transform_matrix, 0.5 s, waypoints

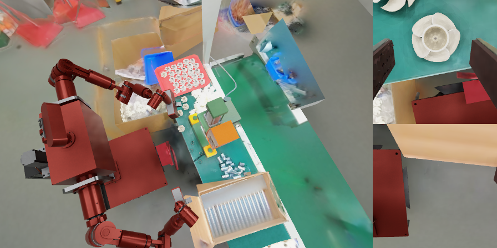R 318 -416 83, 1 -3 -100, -1 -100 3, 94. L 494 119 56, 25 -5 -97, -18 -98 0, 55. Camera 376 -332 1241, 11 28 -95, 93 -37 0
right matrix: 1.000 -0.011 0.013 0.318 -0.011 -0.999 -0.034 -0.416 0.013 0.034 -0.999 0.083; gripper: 0.094
left matrix: 0.951 -0.181 0.250 0.494 -0.174 -0.984 -0.047 0.119 0.254 0.001 -0.967 0.056; gripper: 0.055

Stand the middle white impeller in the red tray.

right matrix: 1.000 -0.012 0.013 0.318 -0.011 -0.999 -0.034 -0.416 0.013 0.034 -0.999 0.083
left matrix: 0.952 -0.176 0.252 0.505 -0.170 -0.984 -0.047 0.114 0.256 0.002 -0.967 0.024; gripper: 0.056
